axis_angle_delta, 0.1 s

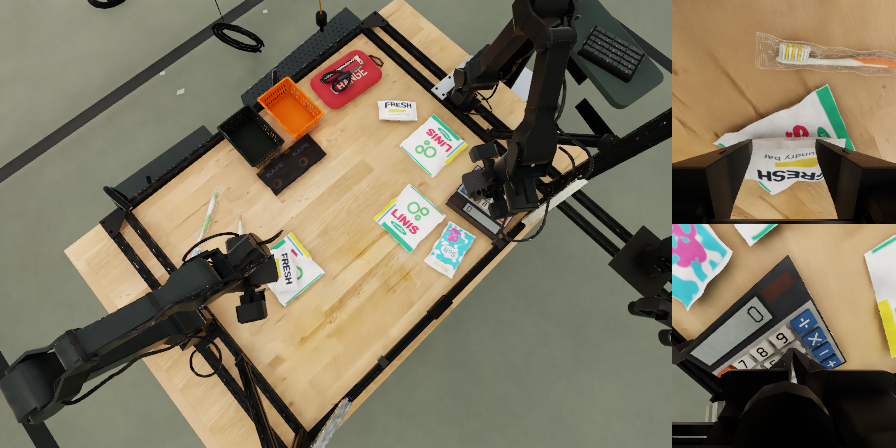R -228 -290 36, 0 -1 -100, 87 -49 1, 0. L -17 280 62, -6 -23 -97, 86 -50 6, 52. Camera -198 199 888, 18 -17 -97, -67 -74 0

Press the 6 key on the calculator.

right position: 0.1 -0.1 -0.3
left position: 0.0 0.0 0.0; rotation: 0.68 -0.58 0.45 0.1; gripper: 5.2
